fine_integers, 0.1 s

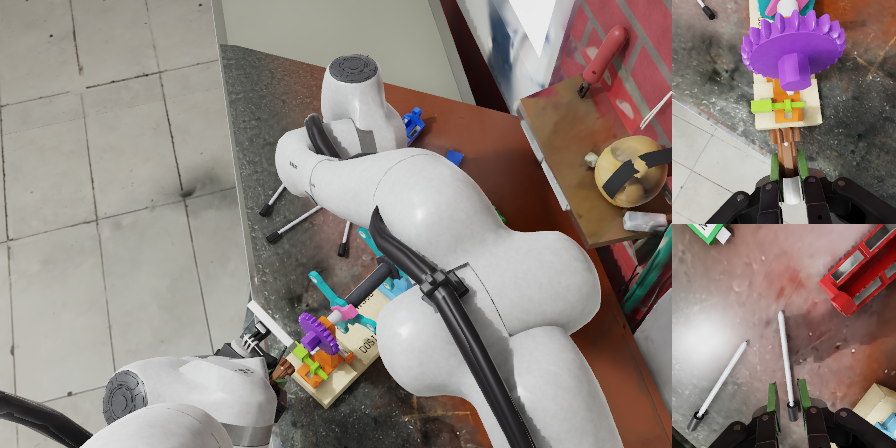R 702 -140 53, -3 2 -100, -43 -90 0, 22. L 400 55 116, 26 -46 -85, -83 -56 5, 17. Camera 2 62 1208, 50 -13 -86, -25 -97 0
70209,-14015,5299,-30546,6946,505,2154,40042,5483,11558,24497,-12713,6625,1745

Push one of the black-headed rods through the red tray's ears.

70156,-14167,5423,-30609,6965,482,2205,39757,4434,10684,24530,-13596,6565,27
